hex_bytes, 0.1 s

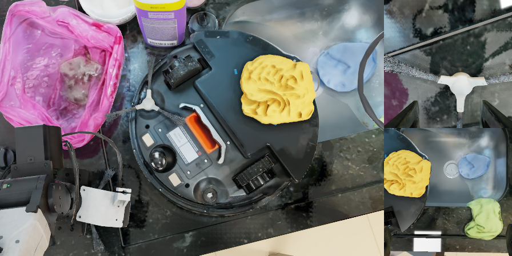R 292 487 188, -13 89 44, 97 1 26, 98. L -194 749 56, 2 100 8, -9 8 -99, 53. Camera 790, 0 97 24, 100 0 0

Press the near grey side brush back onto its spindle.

80080080080080080000080480B81A7E18057FD720
